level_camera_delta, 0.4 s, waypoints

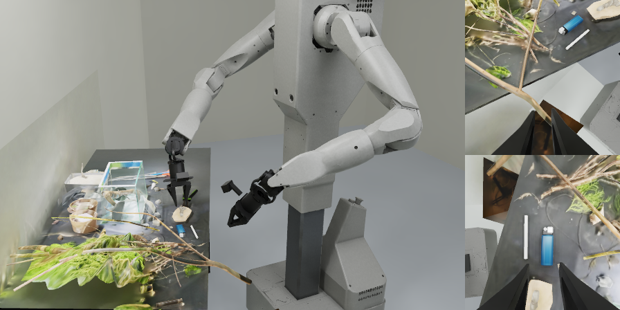R -188 778 1621, 14 89 -44, -95 0 -30, 34. L -3 752 1423, -58 77 27, 41 -1 91, 19. Base. Camera 887, 0 34 94, 100 0 0

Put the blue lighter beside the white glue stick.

R498494502499500500501 L500500500500500500501 B500500500
